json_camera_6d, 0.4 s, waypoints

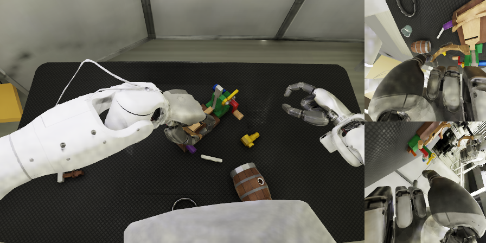R 304 -61 736, -82 -6 57, -33 86 -39, 28, tips -41 -79 198, -37 -111 198, -18 -77 99, 1 -78 93, 19 -85 82. L 46 39 639, 27 57 77, 62 -71 31, 6, tips -40 90 190, -41 103 191, -21 74 101, -1 77 95, 18 83 84. Camera 786, 0 -42 -91
{"right": {"position": [0.304, -0.061, 0.736], "rotation": [0.466, 0.503, 0.728, -0.329, 0.862, -0.386], "gripper": 0.028, "thumb": [-0.041, -0.079, 0.198], "index": [-0.037, -0.111, 0.198], "middle": [-0.018, -0.077, 0.099], "ring": [0.001, -0.078, 0.093], "little": [0.019, -0.085, 0.082]}, "left": {"position": [0.046, 0.039, 0.639], "rotation": [-0.734, -0.400, 0.548, 0.625, -0.715, 0.315], "gripper": 0.006, "thumb": [-0.040, 0.090, 0.190], "index": [-0.041, 0.103, 0.191], "middle": [-0.021, 0.074, 0.101], "ring": [-0.001, 0.077, 0.095], "little": [0.018, 0.083, 0.084]}}

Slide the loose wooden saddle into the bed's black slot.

{"right": {"position": [0.304, -0.061, 0.736], "rotation": [0.466, 0.503, 0.727, -0.329, 0.862, -0.385], "gripper": 0.030, "thumb": [-0.041, -0.079, 0.198], "index": [-0.037, -0.111, 0.198], "middle": [-0.018, -0.077, 0.099], "ring": [0.001, -0.078, 0.093], "little": [0.019, -0.085, 0.082]}, "left": {"position": [0.089, 0.036, 0.733], "rotation": [-0.698, -0.476, 0.535, 0.683, -0.666, 0.299], "gripper": 0.000, "thumb": [-0.040, 0.090, 0.190], "index": [-0.041, 0.103, 0.191], "middle": [-0.021, 0.074, 0.101], "ring": [-0.001, 0.077, 0.095], "little": [0.018, 0.083, 0.084]}}
